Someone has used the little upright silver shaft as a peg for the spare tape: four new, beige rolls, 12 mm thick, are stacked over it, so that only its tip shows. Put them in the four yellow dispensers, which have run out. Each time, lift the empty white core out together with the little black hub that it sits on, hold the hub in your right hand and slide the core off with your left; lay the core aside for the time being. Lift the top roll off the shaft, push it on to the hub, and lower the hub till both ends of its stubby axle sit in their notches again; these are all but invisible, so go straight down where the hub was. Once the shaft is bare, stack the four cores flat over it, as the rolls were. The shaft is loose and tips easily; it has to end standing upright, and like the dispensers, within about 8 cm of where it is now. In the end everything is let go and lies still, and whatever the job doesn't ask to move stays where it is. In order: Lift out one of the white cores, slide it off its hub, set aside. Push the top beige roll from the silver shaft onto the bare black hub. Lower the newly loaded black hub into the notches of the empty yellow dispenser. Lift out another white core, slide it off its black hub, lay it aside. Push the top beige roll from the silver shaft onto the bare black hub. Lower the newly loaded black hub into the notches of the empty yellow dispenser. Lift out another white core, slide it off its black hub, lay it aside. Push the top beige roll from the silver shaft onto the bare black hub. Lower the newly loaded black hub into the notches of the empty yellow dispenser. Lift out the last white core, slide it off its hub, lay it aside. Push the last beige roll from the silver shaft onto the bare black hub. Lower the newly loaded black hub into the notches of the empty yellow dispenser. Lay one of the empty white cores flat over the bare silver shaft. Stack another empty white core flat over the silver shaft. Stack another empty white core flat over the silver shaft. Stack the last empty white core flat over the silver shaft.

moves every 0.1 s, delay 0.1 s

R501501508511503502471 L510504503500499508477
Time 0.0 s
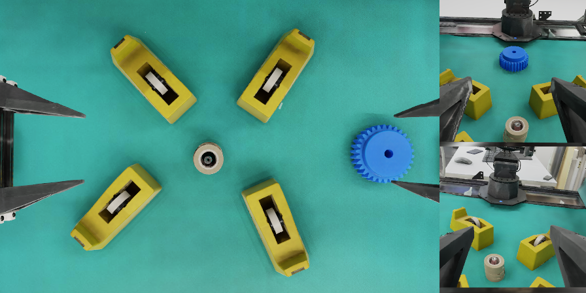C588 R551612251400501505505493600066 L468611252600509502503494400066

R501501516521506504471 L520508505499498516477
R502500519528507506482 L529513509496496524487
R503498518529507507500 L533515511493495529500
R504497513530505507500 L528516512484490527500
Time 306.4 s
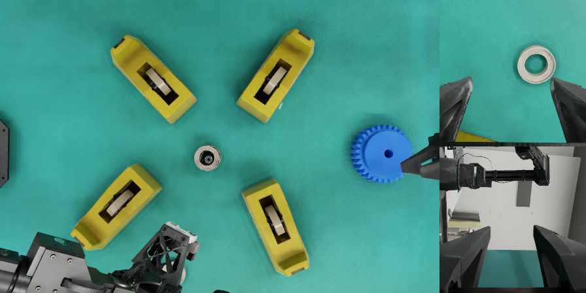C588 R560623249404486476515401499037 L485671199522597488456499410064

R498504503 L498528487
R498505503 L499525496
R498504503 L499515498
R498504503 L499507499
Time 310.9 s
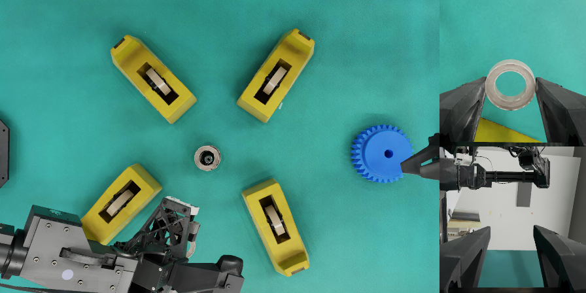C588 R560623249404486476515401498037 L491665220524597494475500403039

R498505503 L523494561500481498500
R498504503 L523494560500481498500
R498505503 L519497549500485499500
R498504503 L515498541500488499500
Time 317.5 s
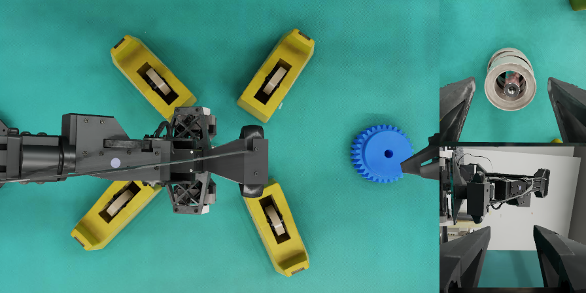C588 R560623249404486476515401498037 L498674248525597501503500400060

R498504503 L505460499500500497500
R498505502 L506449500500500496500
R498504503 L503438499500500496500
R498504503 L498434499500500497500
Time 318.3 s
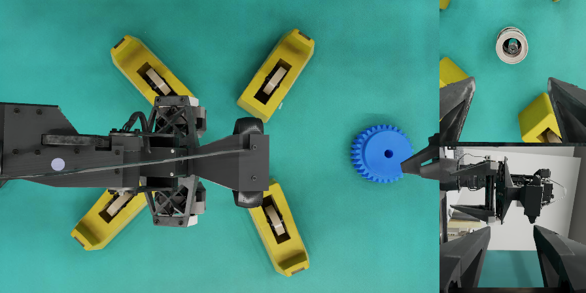C588 R560623249404486476515401498037 L495645248526597501503500400060

R497504503 L492472498
R498505503 L497482499
R498504503 L501489498
R498504503 L502489499
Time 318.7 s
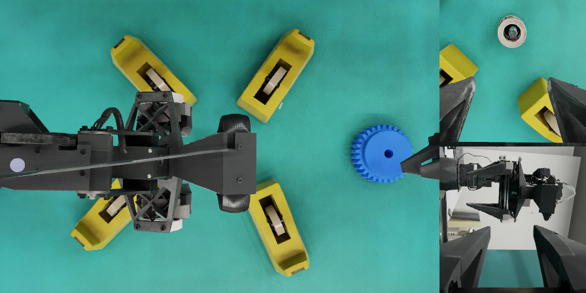C588 R560623249404486476515401499037 L492640248526597501503500400060

R497505503 L502490498
R498504503 L502490499
R498504503 L502490499
R497504503 L502489499
R498504503 L502490498
R498503503 L502489499
R498505503 L502489499
R498505502 L502490499
R498504503 L502490499
R498504503 L503490498
R498504503 L502489499
R498504503 L502489499
R497505503 L502489499
R498505503 L502490499
R498505503 L502490499
R498505503 L502490499
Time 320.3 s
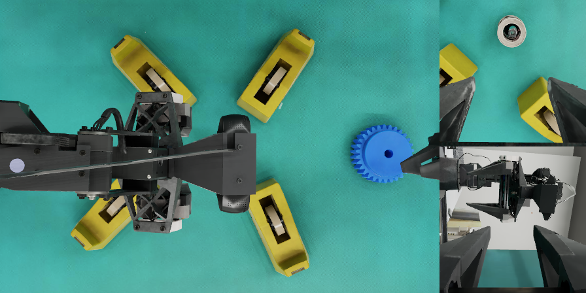C588 R560623249404486476515401498037 L492640248525597501503500400060

R498505503 L502490499
R498505502 L502490498
R498504503 L502492499
R498504503 L502494500
R498505503 L501498500
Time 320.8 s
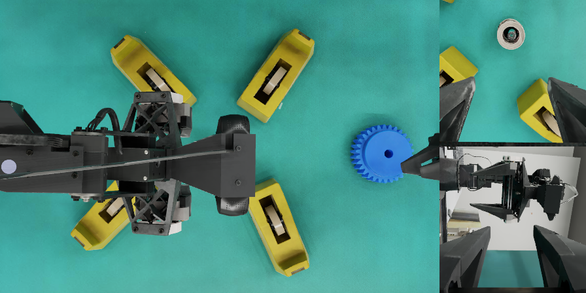C588 R560623249404486476515401498037 L493638248528596500502500400060

R498503503
R498505503 L500498500
R498504502
R498504503
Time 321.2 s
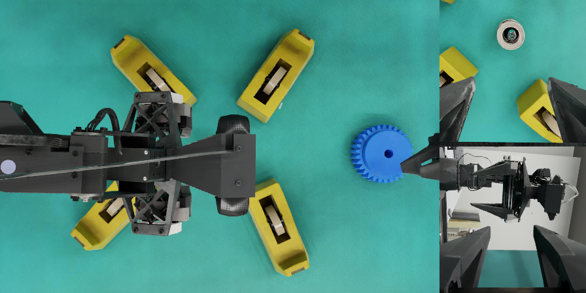C588 R560623249404486476515401498037 L493638248528596500502500400060

R498503503
R498504503
R498505503
R497504504
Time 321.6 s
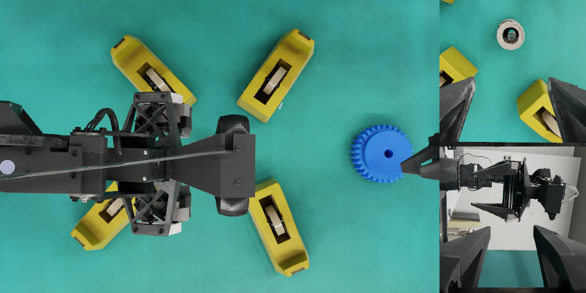C588 R560623249404486476515401498037 L493638248528596500502500400060

R498505502
R498505503
R498504503
R498504503
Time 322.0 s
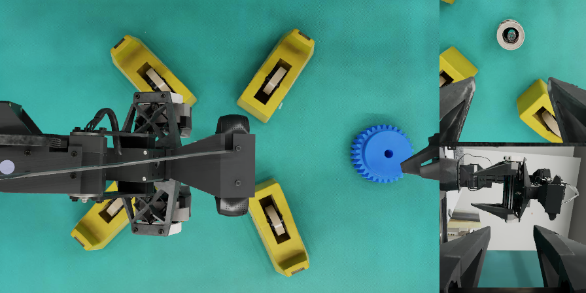C588 R560623249404486476515401498037 L493638248528596500502500400060

done
